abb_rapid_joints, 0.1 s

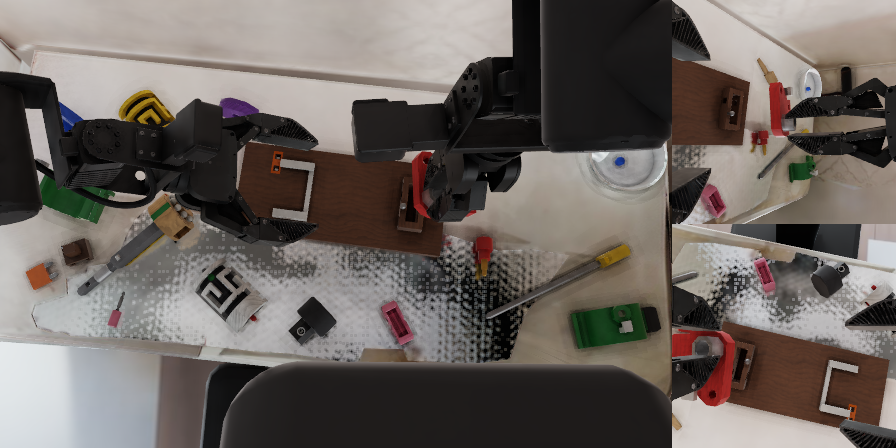R joints -114 -28 125 -120 -74 49 22, 331 -58 141, -11 12 -99, 98 17 -9, 24. L joints 82 125 29 -108 56 -24 -15, 329 73 122, 8 -87 -49, -99 -10 3, 93. Camera 135 36 855, 21 2 -98, 9 -100 0
T_ROB_R: MoveAbsJ [-113.7,-27.6,125.2,-119.6,-74.0,48.5,21.7], vmax, fine, tool0;
T_ROB_R: g_MoveTo 23.9;
T_ROB_L: MoveAbsJ [81.7,124.8,29.3,-107.9,56.4,-24.4,-14.6], vmax, fine, tool0;
T_ROB_L: g_MoveTo 93.2;

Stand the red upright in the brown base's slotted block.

T_ROB_R: g_MoveTo 0.0;
T_ROB_L: MoveAbsJ [90.4,128.1,33.2,-102.9,57.9,-31.8,-13.0], vmax, fine, tool0;
T_ROB_L: g_MoveTo 92.6;
